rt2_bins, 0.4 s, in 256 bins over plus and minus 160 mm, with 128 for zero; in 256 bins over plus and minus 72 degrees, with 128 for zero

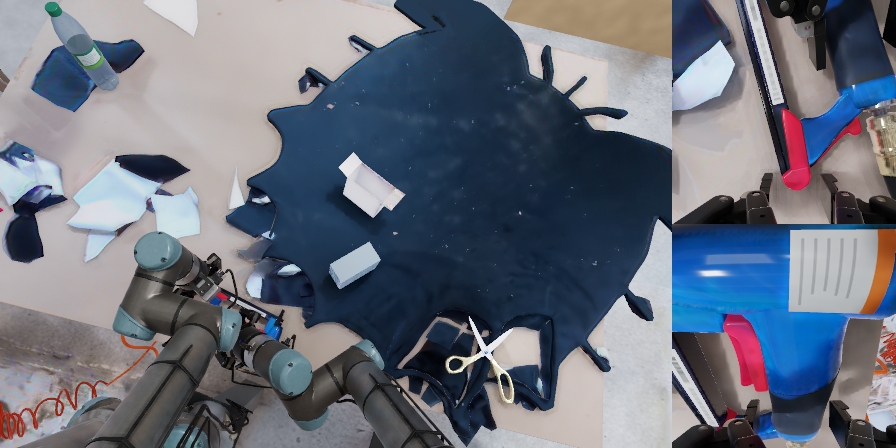R 241 352 29, 8 65 -76, -99 12 0, 60. L 326 443 20, -3 -8 -100, -93 36 0, 42. Camera 274 149 1055, 30 4 -95, 34 -94 7

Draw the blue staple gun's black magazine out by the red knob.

0 129 129 127 128 128 128 79 128 128 127 128 128 128 134
